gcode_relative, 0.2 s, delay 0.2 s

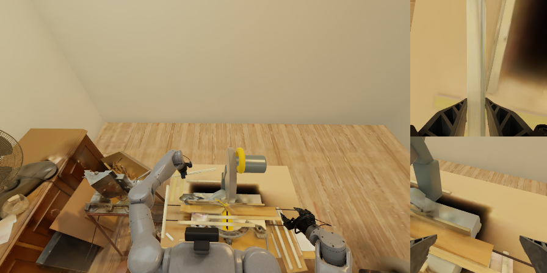R 249 -419 299, 76 25 -60, 33 -94 2, 78. L 569 159 92, 14 -16 -98, -97 -20 -11, 16. Camera -80 -26 1239, 66 4 -75, 3 -100 -2

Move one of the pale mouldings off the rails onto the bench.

T2 G91 G1 X7.5 Y-31.5 Z-12.7 A0.8 B-2.3 C-2.8 S0.1
